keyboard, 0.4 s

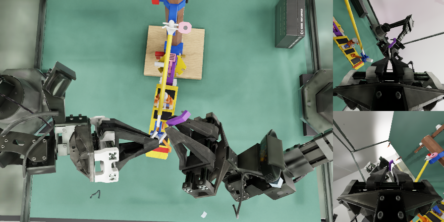R 2 433 51, -61 -60 51, 18 52 83, 18. L -39 429 28, 93 35 10, 35 -84 -42, 4. Camera 795, -3 98 17, 100 3 0

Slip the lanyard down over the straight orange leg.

R> r1 x12 L> x1
